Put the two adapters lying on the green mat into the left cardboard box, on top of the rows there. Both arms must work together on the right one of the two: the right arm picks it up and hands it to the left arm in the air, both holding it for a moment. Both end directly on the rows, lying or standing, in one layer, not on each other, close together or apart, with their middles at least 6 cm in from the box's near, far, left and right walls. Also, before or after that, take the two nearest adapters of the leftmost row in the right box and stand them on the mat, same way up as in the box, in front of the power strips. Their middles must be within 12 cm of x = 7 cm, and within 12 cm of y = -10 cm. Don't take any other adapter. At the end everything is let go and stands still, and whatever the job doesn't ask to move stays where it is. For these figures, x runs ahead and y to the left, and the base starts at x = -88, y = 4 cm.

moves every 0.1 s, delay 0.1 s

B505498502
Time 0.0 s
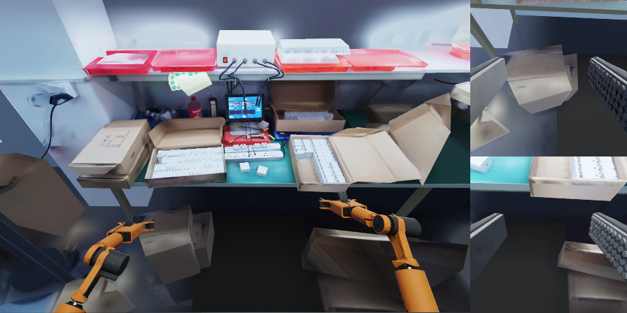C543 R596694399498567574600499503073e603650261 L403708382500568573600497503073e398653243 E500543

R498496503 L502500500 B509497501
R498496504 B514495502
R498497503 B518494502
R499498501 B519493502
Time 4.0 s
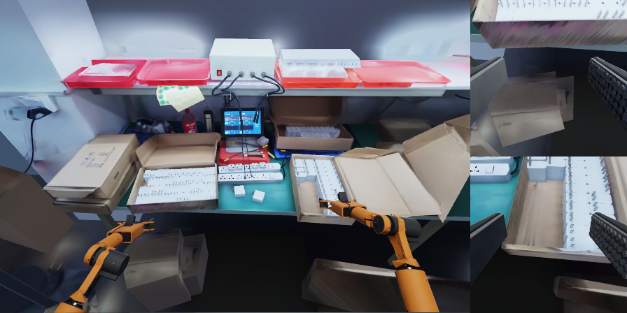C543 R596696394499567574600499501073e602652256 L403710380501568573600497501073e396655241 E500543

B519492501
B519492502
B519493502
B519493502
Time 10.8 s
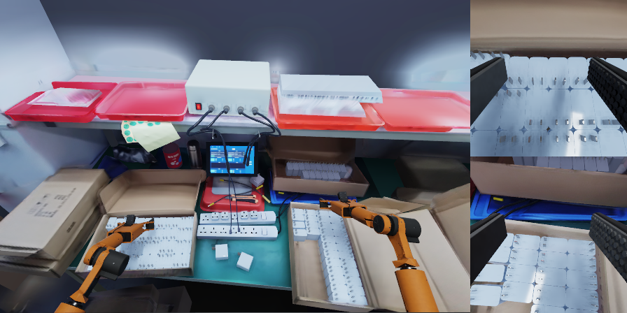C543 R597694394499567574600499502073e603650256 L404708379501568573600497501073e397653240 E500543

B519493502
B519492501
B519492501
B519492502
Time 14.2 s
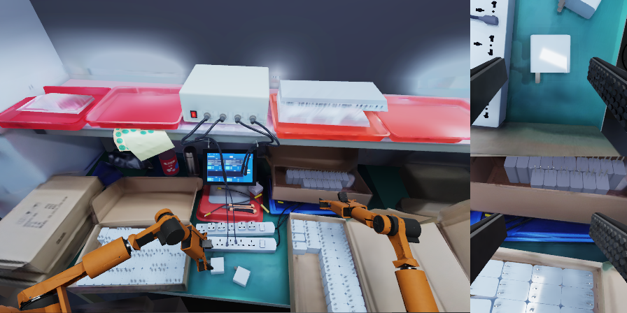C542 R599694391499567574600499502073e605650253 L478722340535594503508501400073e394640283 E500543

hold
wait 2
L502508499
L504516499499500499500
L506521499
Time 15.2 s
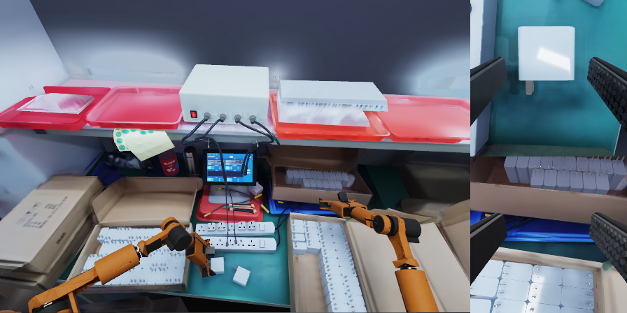C542 R599694391499567574600499502073e605650253 L480734339534594502507500400073e401642281 E500543

L505512500
L502506501
hold
hold
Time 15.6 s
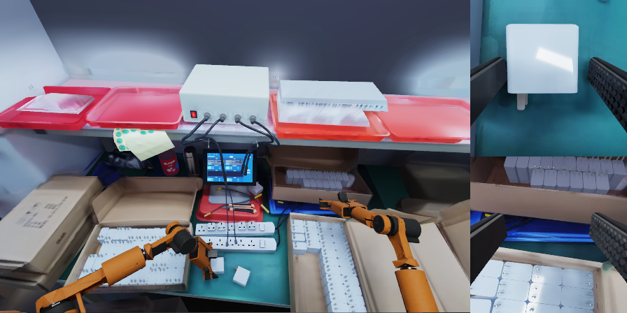C542 R599694391499567574600499502073e605650253 L482739339534594502507499400073e404642281 E500543

hold
L500500500500500500473
L500500500500500500473
L501499500500500500481
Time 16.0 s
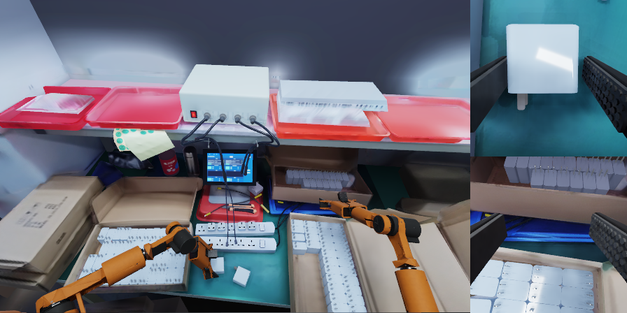C542 R599694391499567574600499502073e605650253 L482739339534594502507500400060e404642281 E500543

L500500500500500500491
L500500499500500500491
L500500500500500500491
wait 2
L500499500
L500498500
L500490500
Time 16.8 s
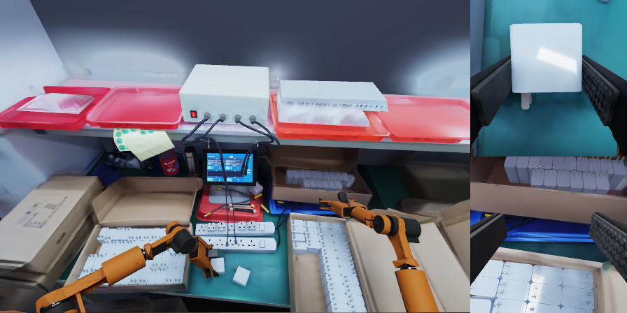C542 R599694391499567574600499502073e605650253 L482739339534594502507500400055e404642281 E500543

L500482500
L496474500500498500490
L493467501500495500490
L490462501500494500490
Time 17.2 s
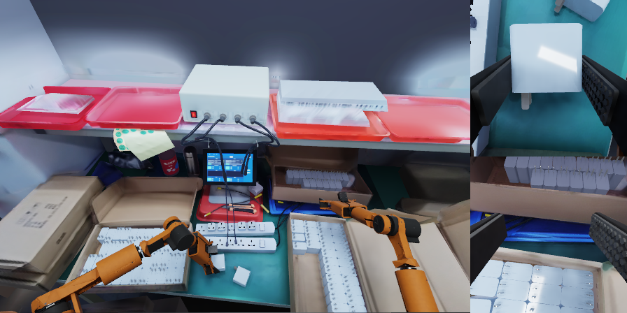C542 R599694391499567574600499502073e605650253 L482729339535593503510499401055e401642280 E500543

L487459501500493500490e489502493
R498500499 L479467502500493501490e487503491
R495501497499499500500 L474476502500493501490
R488502492498496499500 L466485503500492500490
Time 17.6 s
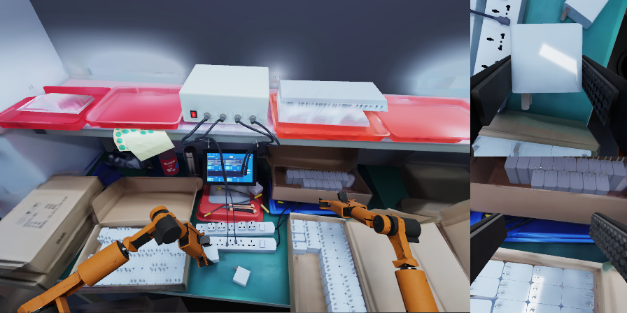C542 R599694391499567574600499502073e605650253 L476713340534594507521499402055e395643278 E500543

R482502487497494498500 L459493504500493500490
R470504478495489497500 L454498504500493500490
R459506470494486496500 L453500504500492500490
R453507465493484495500 L453501504500492500490
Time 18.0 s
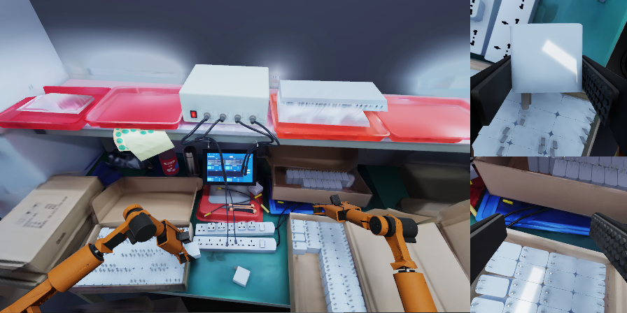C543 R588694384492572569599496515073e605651251 L457710342533594511532500405055e383642273 E500543

R449507463492483495500 L453501504500493500490
R448507463492483495500 L453501504500493500490
R448507463492483495500 L453500504500492500490
R448507463491483495500 L453500503500492501490
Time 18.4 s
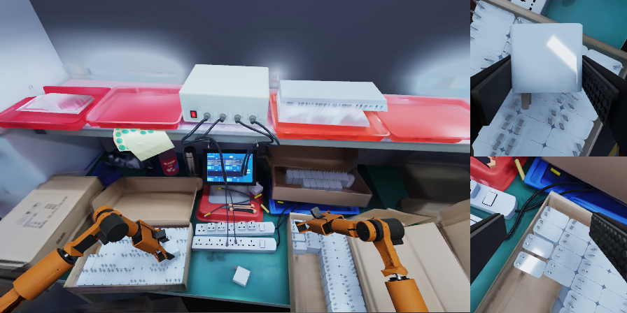C543 R566698367482581556591492541073e603651249 L437711344532594515543500410055e371640266 E500543

R448506463492482495500 L453501503500493500490
R448508463492482495500 L454501504500493500490
R449511463492483494500 L454500504500492500490
R450517464492483495500 L461504503500494500490
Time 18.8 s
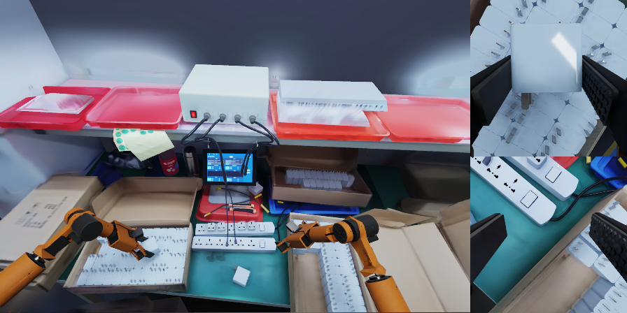C543 R543702350476589539576492565073e597652252 L417711346530594518553500415055e361637261 E500543

R451522465491482495500 L468509503500495500490
R454526467492482495500 L477517502
R456529469492483495500 L483523501
R465526475493487496500 L489519500
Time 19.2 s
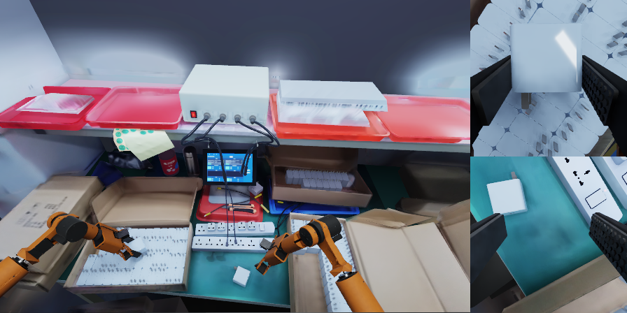C542 R523713335475595521555496584073e588651257 L404716347529594520558500418055e357635257 E500543

R472520481495489497500 L494514500
R483513488497493498500 L497510500
R491507494499497499500 L499508500
R496503497 L500504500
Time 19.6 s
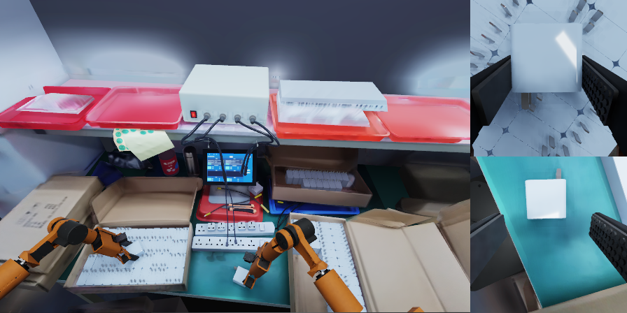C542 R513720328477597511543500590073e581650260 L400722347528594520558500419055e357635257 E500543

hold
hold
hold
R496507503 L500500500500500500517
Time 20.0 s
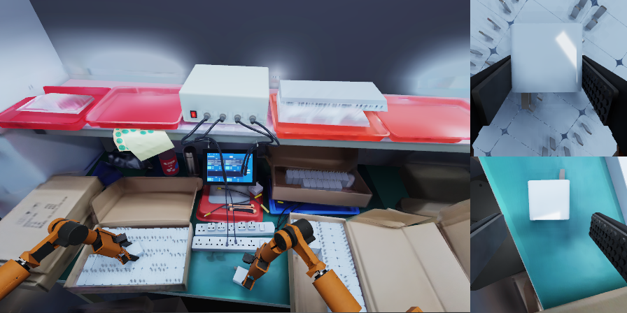C542 R512721327477597510542501591073e580649260 L400723347528594520558500419055e357635257 E500543

R493515505 L500500500500500500517
R492521505 L499497500500500500514
R491525505500499500500 L498494499500500500505
R492524504 L495484496
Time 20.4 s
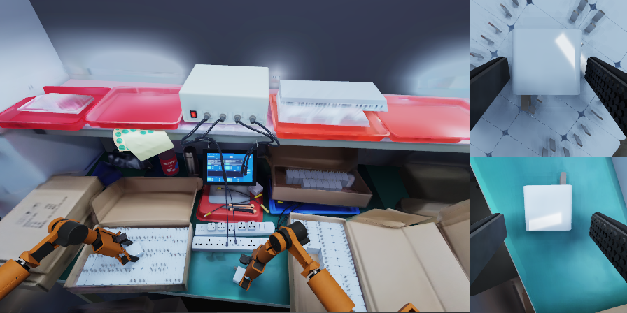C542 R509728329477597510542501591073e578649261 L401722348529594521558500418069e357635256 E500543

R493523503 L493475494
R494518502 L493479496
R496513502 L494485497
R498507501 L497493498
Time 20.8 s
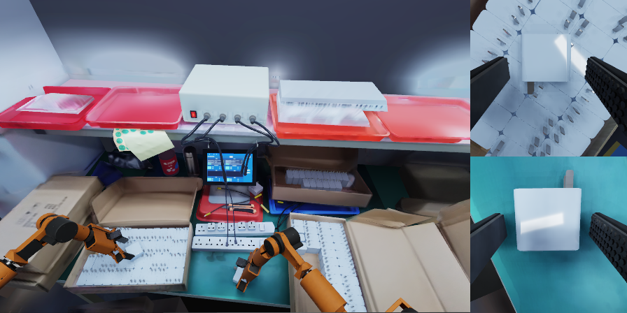C542 R507737330477597510541500591073e575648263 L399713346529593521558500418069e353633255 E500543

hold
hold
hold
hold
R500500500500500500474 L508495498498499498484
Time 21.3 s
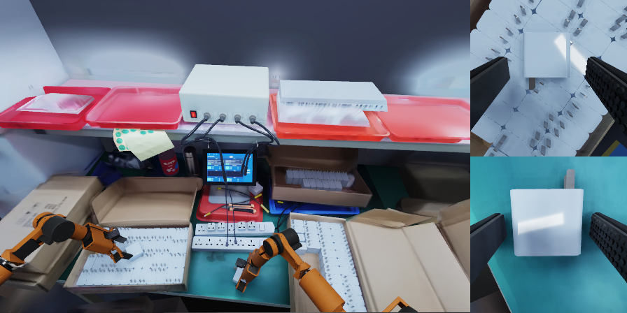C542 R507739330477597510541500591073e575648263 L399712346529593521558500418069e352632255 E500543

R500500500500500500474 L517489496496497496484
R500500500500500500482 L531481493493494493488
R500500500500500500492 L543475491491492490500
R500499500500500500492 L553476490489492488500
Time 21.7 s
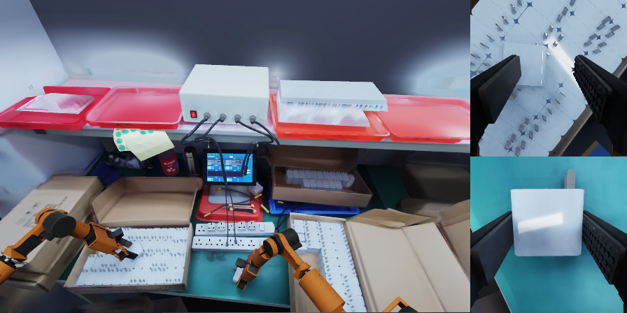C542 R507738330477597510541500591055e575648263 L407707342535593514564488424051e355633257 E500543

R500498500500500500492 L559478488488491487500
R500489500 L563484488488490487500
R500480500 L564491487488490487500
R498474499503499509490e522507489 L565494486488490487500
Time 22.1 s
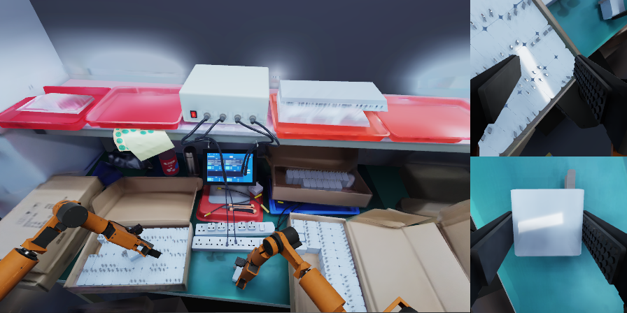C542 R506735330477597510540500591055e576648262 L433699337551586505570462439051e365639261 E500543

R495469498507498518490e536513475 L566495486488490487500
R493467496509498522490 L565495486489490487500
R491466494509499524490 L565495486488490487500
R487469492508499523490 L559496487489491488500
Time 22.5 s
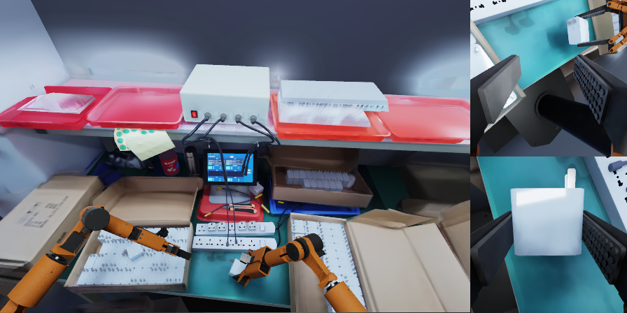C542 R502720331451585520537500593055e588652252 L461696332567575500568439459051e381645260 E500543

R483472491508499522490 L554496489491492489500
R486478492506499518490 L539497492493494492500
R489483494505499514490 L524498494495496495500
R493489496503500509490 L514499497497498497500
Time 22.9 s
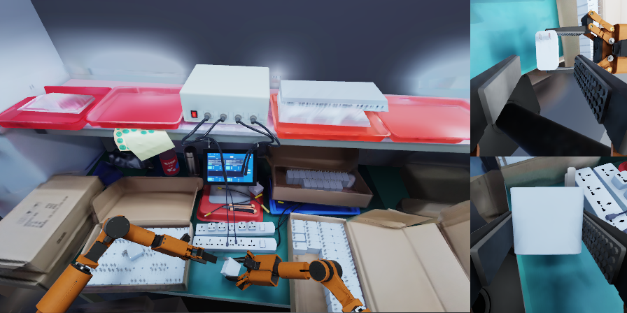C542 R495709327428564527535500594055e596654240 L482694327577564498562425475051e393650256 E500543

R496494497501501505490 L508499498
R498497499 L503499500
hold
hold
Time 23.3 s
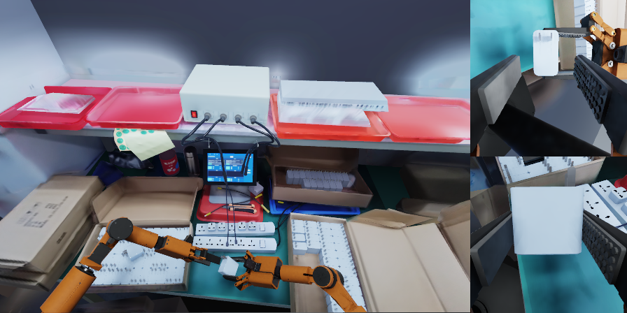C542 R494706327424558528535500594055e597654237 L484694327578563498561424477051e395650256 E500543

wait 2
L508507500500499499500
L515515500
L519518499
L522517500
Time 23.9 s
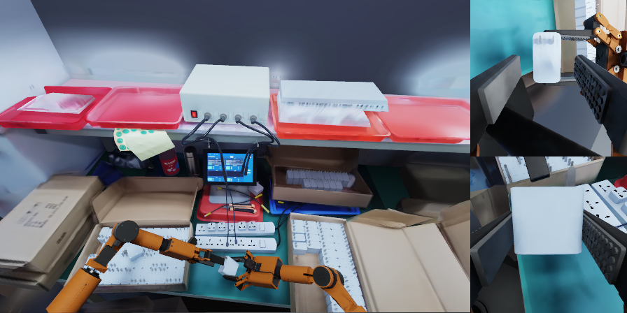C542 R494706327423558528535501594055e598654237 L488698327578562499560423478051e398651255 E500543

L519514499
L514511499
L507505500
hold
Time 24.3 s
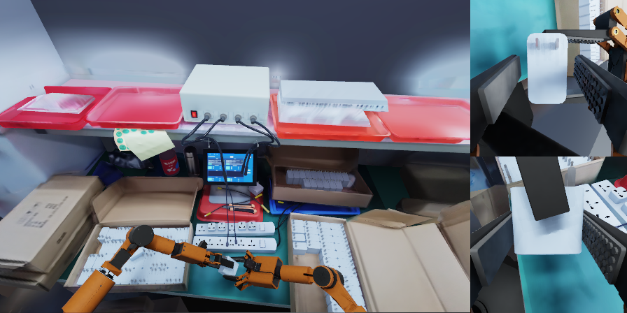C542 R494706327423558528535500594055e598654237 L495704327578562499560423478051e403651255 E500543

hold
hold
L500500500500500500469
L500500500500500500469
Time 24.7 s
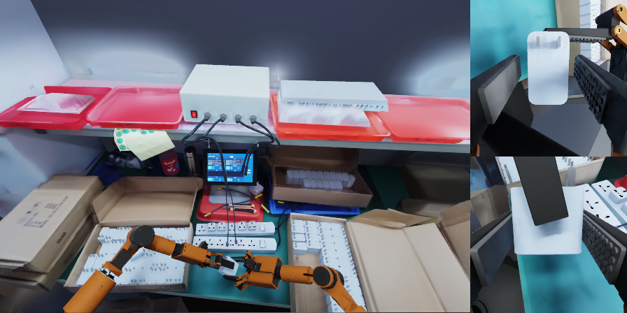C542 R494706327423558528535500594055e598654237 L495704327578562498560423478047e403651255 E500543

L500500500500500500479
L500500500500499500492
L500500500500500500492
L500500500500500500491
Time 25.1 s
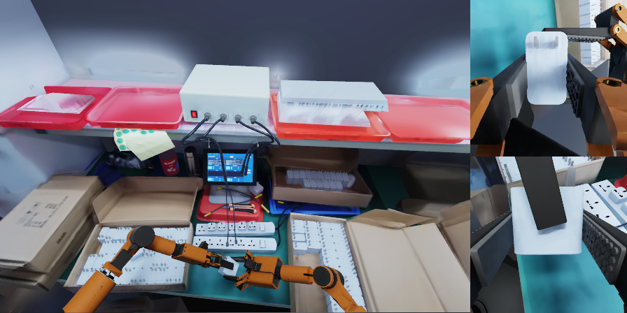C542 R494706327424558528535500594055e598654237 L496704327578562499560424477030e403651255 E500543

hold
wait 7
R500500500500499500519
R500500500500500500519
R500500500500500500515
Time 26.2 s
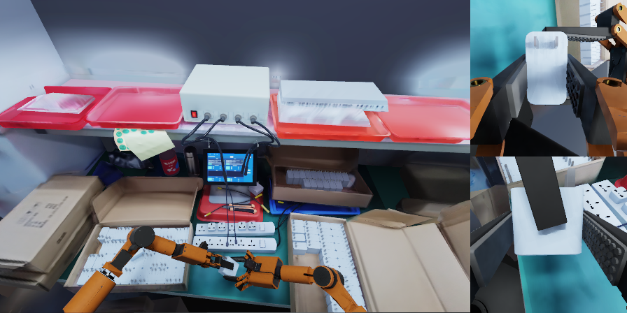C542 R494706327423558528535501594062e598654237 L496704327578562499561423478030e404651255 E500543

R500500499500499500505
hold
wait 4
R508495497500499497500 L493494503501500502490
R516489494500497494500 L485488505502500505490
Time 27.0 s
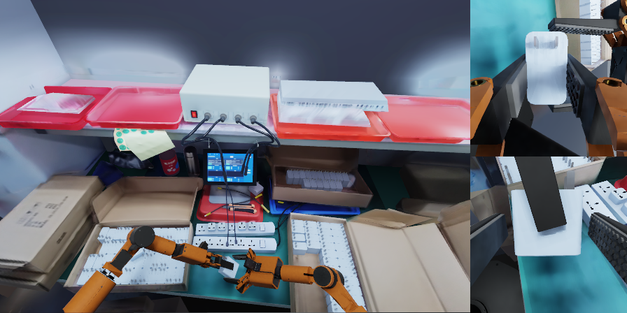C542 R494706326424558528535500594071e599653238 L495704327578562499561424478030e403651255 E500543

R531488499499495489500 L471486510504500510490
R544488504499493485500 L459486514505500514490
R552496516500492483500 L449492516506501516490
R555503527500492482500 L442498517507501517490
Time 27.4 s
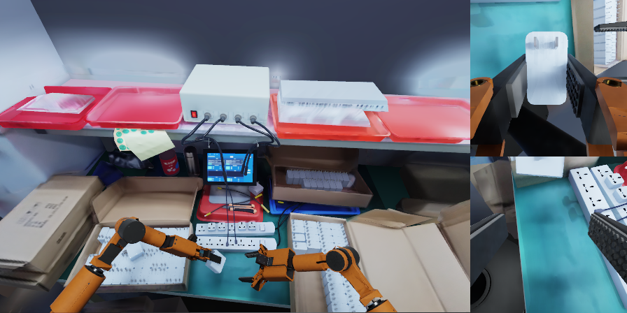C543 R509701326433571520526497597071e606652245 L482699331567574503572436474030e397650257 E500543

R557505531499491482500 L440499518507500517490
R557505531499491482500 L441499518506500517490
R557504531500492482500 L440499517506500518490
R557504531500492482500 L440499518507500518490
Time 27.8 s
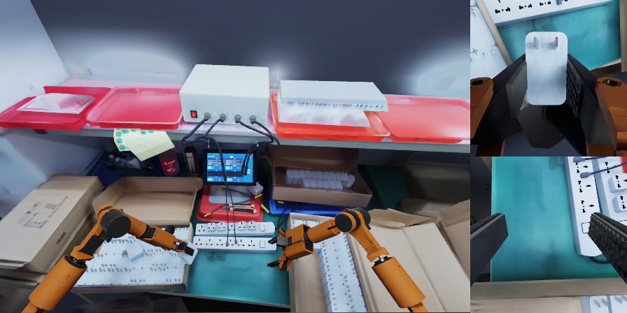C543 R533704339452587512511493599071e614646265 L456698338546588510586460468030e387647262 E500543

R556505531499492482500 L444508517507500517490
R556504531499492482500 L446516516506500517490
R548503527499493485500 L456527513506500516490
R541502523499494487500 L466535510506500515490
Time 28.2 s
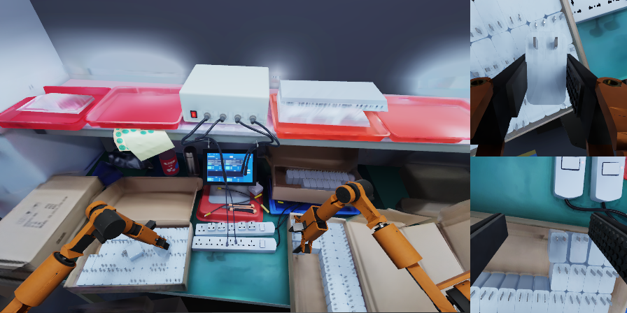C542 R557706351476597506496493600071e617638281 L432703346521596520593487465030e379644263 E500543

R527501515500496491500 L481532505503500509490
R515500509500498495500 L492526502501500504490
R509501505 L497518500
R506500504500499498500 L499512500
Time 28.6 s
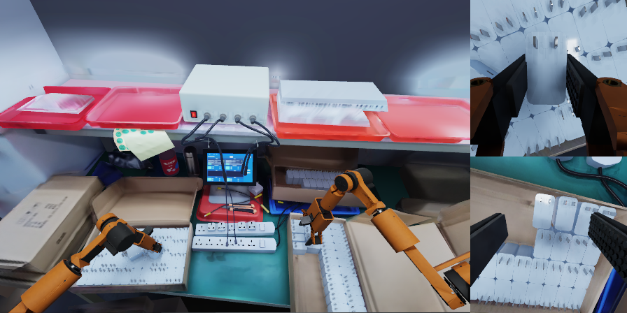C542 R568707357487599504490495599071e618633288 L423716348509597524594500465030e379645261 E500543

R503500502 L500505500
hold
hold
hold
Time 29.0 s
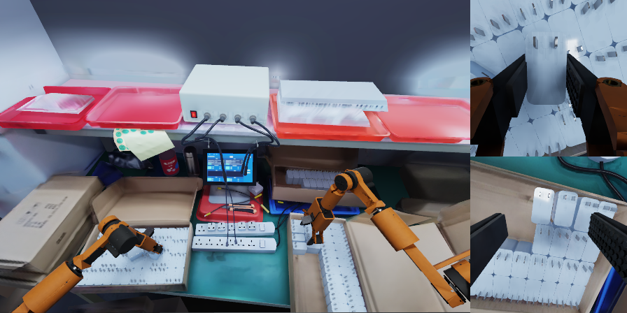C542 R569707358489599504489495599071e618633289 L423717349509597524594500465030e379645261 E500543

R499503500500502501481 L500501500500500500519
R498506500500504501481 L500500500500500500519
R498510499500506500486 L500497499500500500515
R498513499500508500500 L500494498
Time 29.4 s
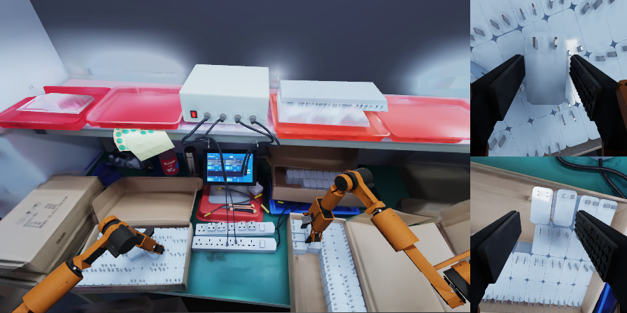C542 R569708358489599505493495600050e618633288 L423717349509597525594500465045e379645261 E500543

R497515500500508500500 L497481496
R497516500500508500500 L495469493
R498516500501505500500 L484460496
R498516499 L473455499
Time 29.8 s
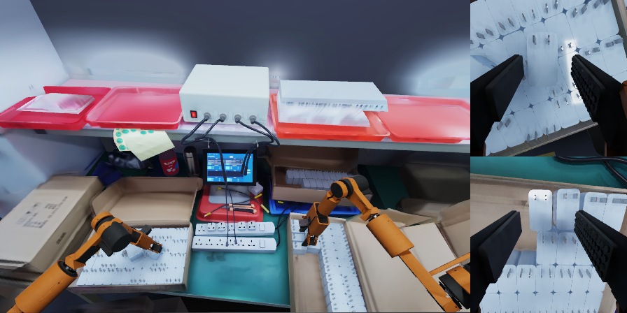C542 R569715358490599506505494600050e616635286 L423708346509597524594500465046e377644261 E500543

R499514499 L471462501
R500512500 L473470503
R500509500 L482481503
R499506500 L490489502
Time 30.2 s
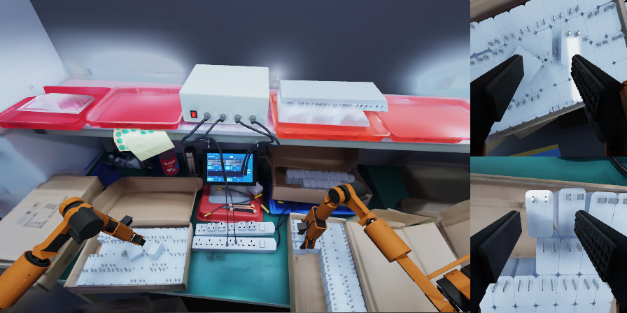C542 R568720358489599507506494600050e614637285 L411693346509597524594500465046e369640263 E500543

R500503500 L495495501
hold
hold
hold
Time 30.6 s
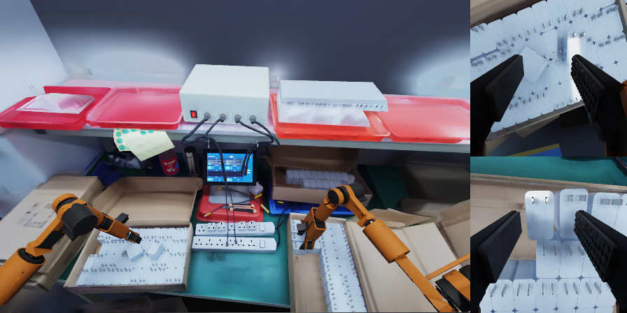C542 R568722358489599507506494600050e614637285 L409691346509597524594500465046e367639263 E500543

R499502499499500500483
R499504499499500500483
R499504499500500500489
R499503500
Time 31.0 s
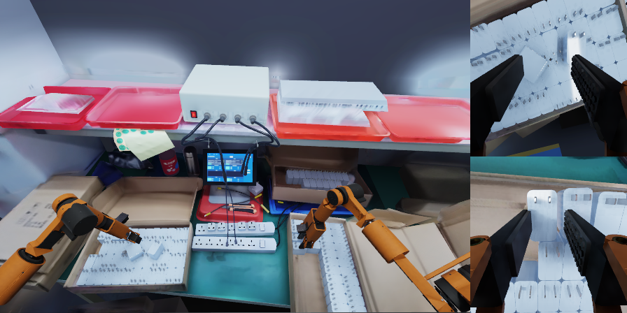C542 R568723358490599506506495600031e613637285 L410691346509597524594500465046e367639263 E500543

R499503500
R499504499
R499505499
R499504499
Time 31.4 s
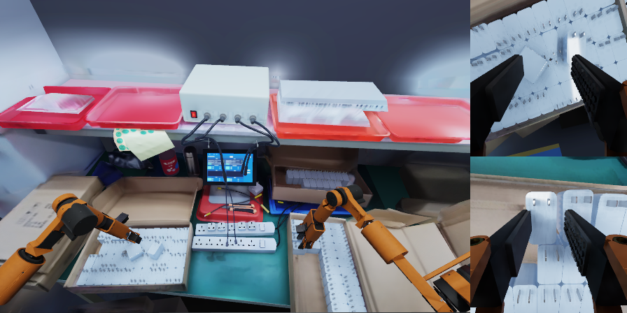C542 R568724358490599506506494600031e613637285 L410691346509597524594500465046e367639263 E500543

R500504500
R500504500
R500503500
R500504500
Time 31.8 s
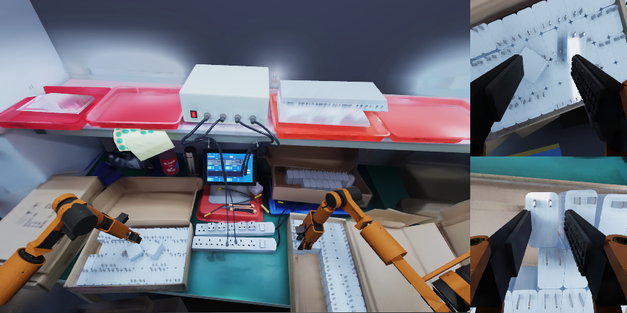C542 R567726358489599506506494600032e612638285 L409691346509597524594500465046e367639263 E500543

R500500500
R500500500
R500502499
R501500499
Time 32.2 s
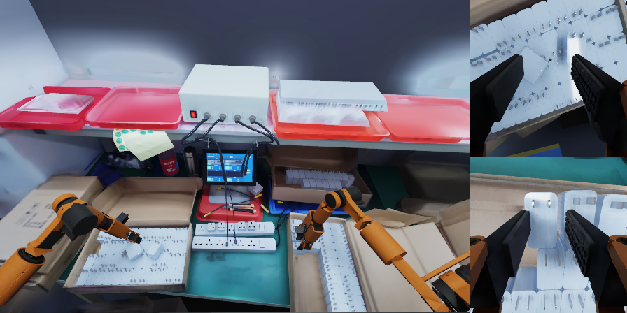C542 R567726358489599506506494600034e612638285 L409691346509597524594500465046e367639263 E500543

R501499499
R501498500
R500499500
hold
R500502500
R500503500
R499502497
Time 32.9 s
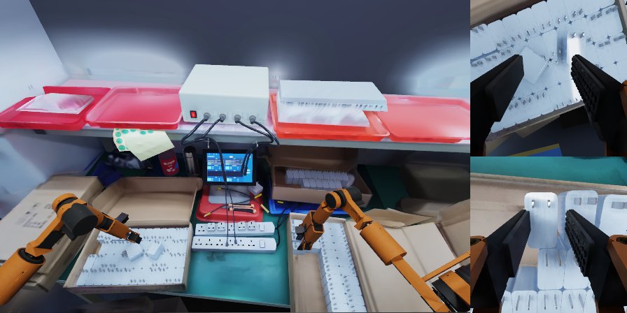C542 R567726358489599506506494600034e612638284 L409691346509597524594500465046e367639263 E500543

R500501494
R500501494
R500501493
R500500493
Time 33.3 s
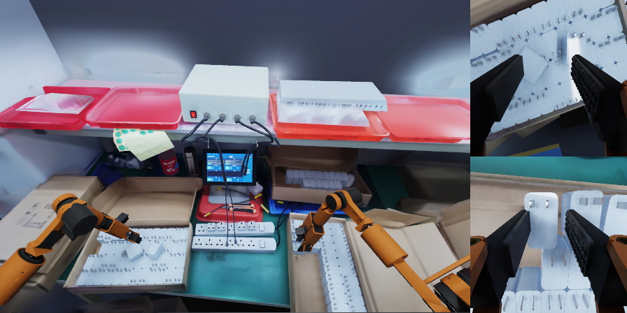C542 R567726356489599507505494600034e613638283 L409691346509597524594500465046e367639263 E500543

R500500494
R500499493
R500498491
R500499495
